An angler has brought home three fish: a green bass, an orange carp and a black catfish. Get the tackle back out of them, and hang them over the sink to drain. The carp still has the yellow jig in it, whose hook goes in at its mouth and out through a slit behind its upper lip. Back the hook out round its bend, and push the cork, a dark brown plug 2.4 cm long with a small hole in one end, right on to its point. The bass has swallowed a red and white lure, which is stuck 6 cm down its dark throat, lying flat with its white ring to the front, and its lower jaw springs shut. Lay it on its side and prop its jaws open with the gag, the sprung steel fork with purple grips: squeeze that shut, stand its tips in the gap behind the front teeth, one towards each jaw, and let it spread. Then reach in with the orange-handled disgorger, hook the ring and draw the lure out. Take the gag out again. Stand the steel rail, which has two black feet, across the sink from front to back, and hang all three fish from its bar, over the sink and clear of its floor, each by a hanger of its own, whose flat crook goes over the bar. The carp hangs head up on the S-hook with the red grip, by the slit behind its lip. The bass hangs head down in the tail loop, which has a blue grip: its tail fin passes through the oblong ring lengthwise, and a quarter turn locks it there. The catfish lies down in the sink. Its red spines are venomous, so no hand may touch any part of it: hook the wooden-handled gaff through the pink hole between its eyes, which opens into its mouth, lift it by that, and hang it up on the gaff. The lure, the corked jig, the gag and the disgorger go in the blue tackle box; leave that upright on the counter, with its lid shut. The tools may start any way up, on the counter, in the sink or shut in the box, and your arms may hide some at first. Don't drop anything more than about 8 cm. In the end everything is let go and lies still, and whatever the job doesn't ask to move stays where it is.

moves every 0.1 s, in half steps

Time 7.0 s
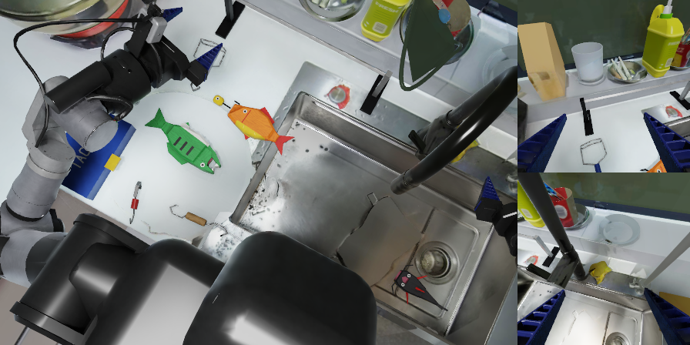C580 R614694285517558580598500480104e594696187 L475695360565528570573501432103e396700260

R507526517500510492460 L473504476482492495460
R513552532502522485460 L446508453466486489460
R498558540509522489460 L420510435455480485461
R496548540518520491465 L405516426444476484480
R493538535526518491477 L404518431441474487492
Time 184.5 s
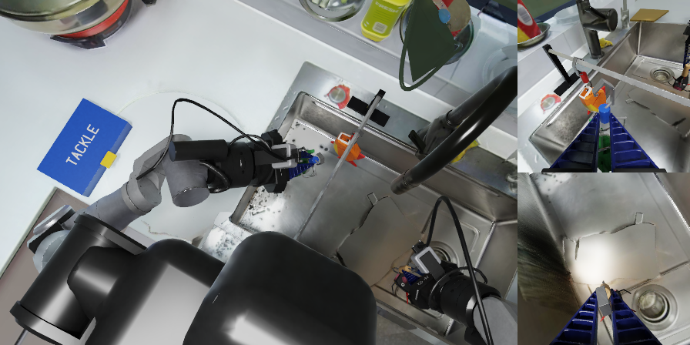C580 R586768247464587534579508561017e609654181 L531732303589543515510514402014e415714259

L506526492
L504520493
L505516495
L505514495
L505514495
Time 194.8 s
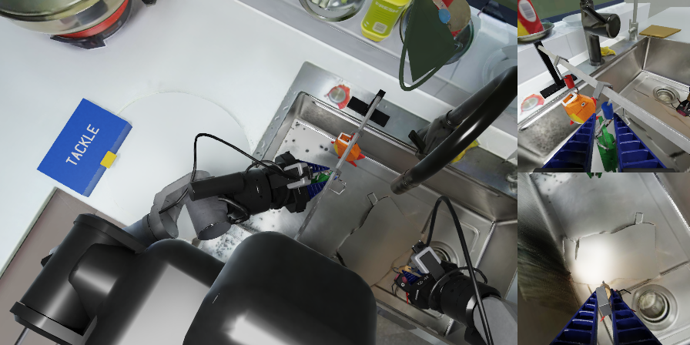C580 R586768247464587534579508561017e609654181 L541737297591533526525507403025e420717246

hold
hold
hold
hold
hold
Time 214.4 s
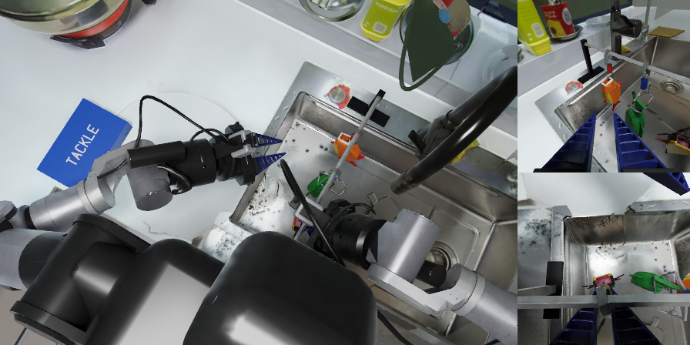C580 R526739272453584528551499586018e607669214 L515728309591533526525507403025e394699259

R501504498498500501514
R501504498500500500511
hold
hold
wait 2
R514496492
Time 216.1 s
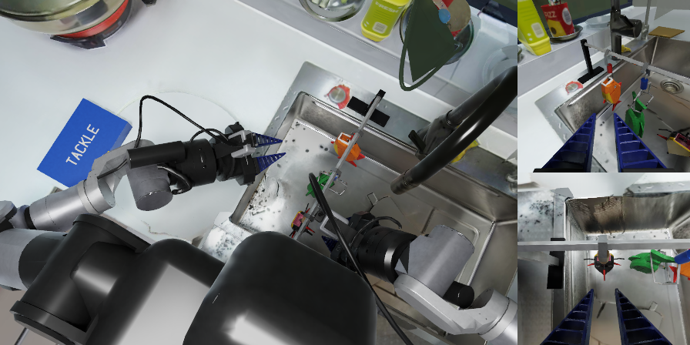C580 R536737266453584528551500586030e610661202 L515728309591533526525507403025e394699259

R512496497
R510498497
R510496497
R509496495
R506496498
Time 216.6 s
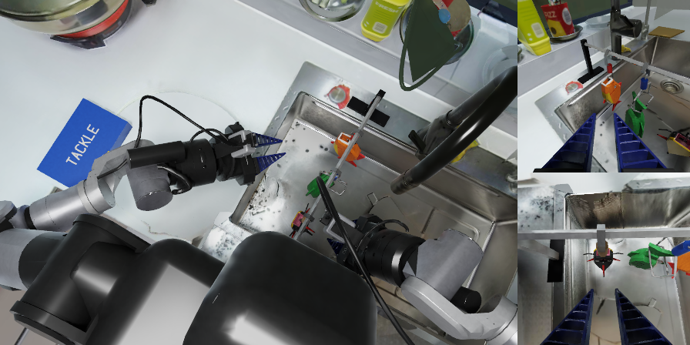C580 R539737265453584528551500586030e611658199 L515728309591533526525507403025e394699259

hold
hold
hold
hold
hold
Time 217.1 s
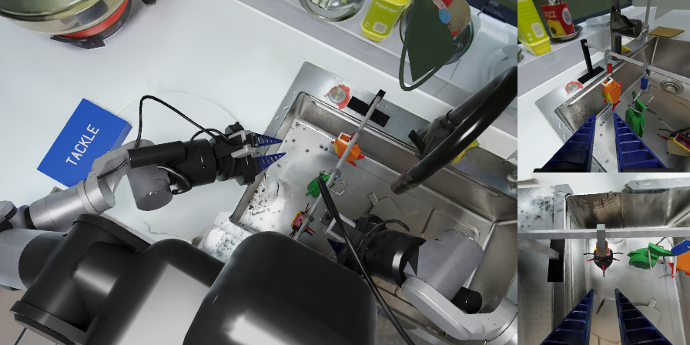C580 R539737265453584528551500586030e611658199 L515728309591533526525507403025e394699259

hold
hold
hold
hold
hold
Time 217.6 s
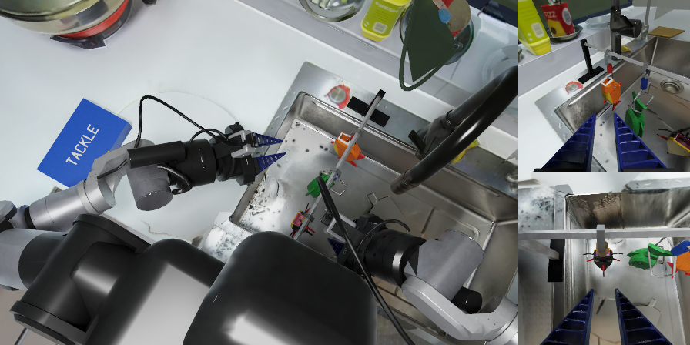C580 R539737265453584528551500586030e611658199 L515728309591533526525507403025e394699259

hold
hold
hold
hold
hold
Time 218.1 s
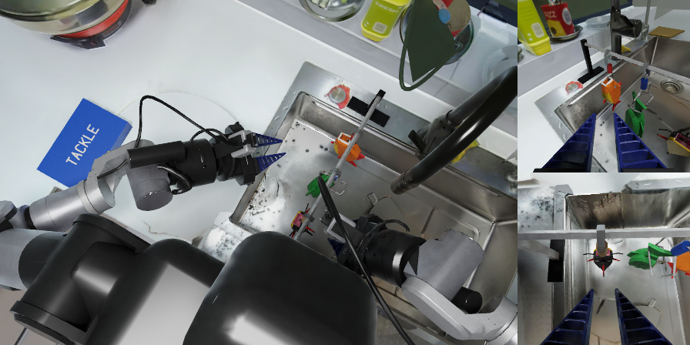C580 R539737265453584528551500586030e611658199 L515728309591533526525507403025e394699259

done
